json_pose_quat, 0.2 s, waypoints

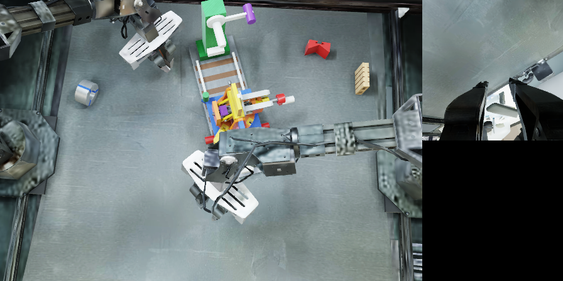R -120 10 130, -35 9 -93, -65 -75 17, 23. L 218 126 48, -18 -20 -96, -73 69 -1, 1. Camera -184 7 948, 25 1 -97, 5 -100 1
{"right": {"position": [-0.120, 0.010, 0.130], "rotation": [0.019, 0.916, -0.356, -0.182], "gripper": 0.023}, "left": {"position": [0.218, 0.126, 0.048], "rotation": [0.122, 0.390, -0.911, 0.059], "gripper": 0.001}}

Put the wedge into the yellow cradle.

{"right": {"rotation": [0.018, 0.915, -0.359, -0.184], "gripper": 0.024}, "left": {"position": [0.196, 0.174, 0.064], "rotation": [0.123, 0.390, -0.911, 0.056], "gripper": 0.000}}
